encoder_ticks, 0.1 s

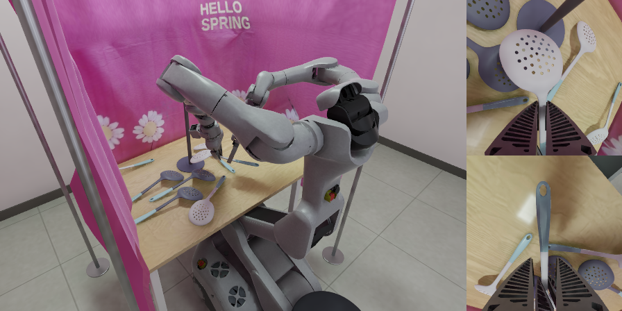R joints 7 -43 -97 -113 -41 49 53, 475 -12 119, 25 23 -94, -61 79 3, 43. L joints -40 27 146 -105 154 6 28, 520 22 115, 16 -34 -93, 51 -77 37, 13. Camera -391 696 897, 63 -53 -57, -64 -77 0
2131,1557,943,763,1586,2602,2651,43,1591,2359,3706,857,3805,2118,2367,13

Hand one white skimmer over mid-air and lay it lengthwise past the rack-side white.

2122,1564,940,772,1580,2600,2648,44,1591,2359,3706,857,3804,2118,2367,0
